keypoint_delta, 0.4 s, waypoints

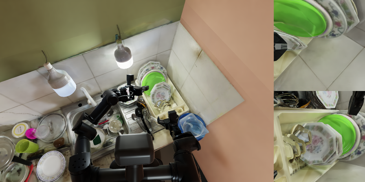R 191 1035 351, -16 58 80, 98 -1 20, 107. L 61 974 544, 78 41 48, 63 -57 -53, 0. Camera 1194, -1 88 47, 100 2 0

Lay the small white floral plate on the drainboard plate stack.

L497507502509497486491516501
